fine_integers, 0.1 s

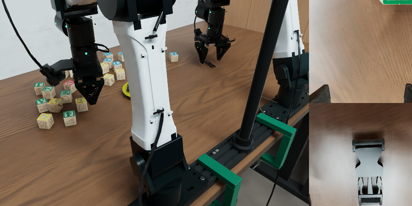R 349 -330 28, -3 3 -100, -28 -96 -2, 80. L 316 217 100, -1 0 -100, 92 -39 -1, 55. Camera -212 458 456, 62 -54 -56, -65 -76 0
34885,-33044,2829,-30833,4369,478,8023,31577,21687,9959,-26097,-17385,46,5451

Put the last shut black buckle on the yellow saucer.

35711,-33404,3723,-31302,-1042,302,8057,31557,21686,9942,-26097,-17385,46,5428
